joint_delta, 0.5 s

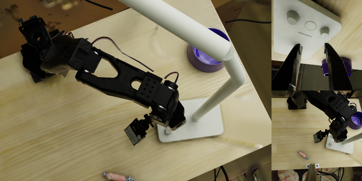R joints -38 33 -31 78 150, 213 169 51, 13 10 -99, -99 -8 -14, 25. Camera 279 62 850, -17 8 -98, 44 90 0

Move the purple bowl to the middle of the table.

R379301758352341501
